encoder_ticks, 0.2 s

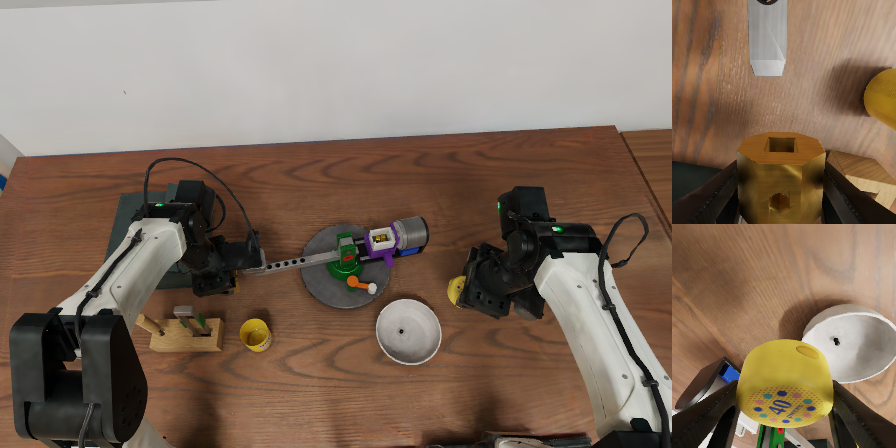R joints -5 83 66 -66 -12 109, 271 -241 160, 13 19 -97, -91 41 -4, 53. L joints -5 108 78 -59 7 74, 345 198 87, 1 -13 -99, -98 -18 2, 44. Camera 55 -3 819, 48 -3 -88, -6 -100 -1
1989,2989,2800,1293,1915,3289,53,1994,3281,2938,1376,2132,2891,44

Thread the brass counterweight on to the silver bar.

1989,2989,2800,1293,1915,3289,43,1985,3277,2953,1375,2151,2876,32
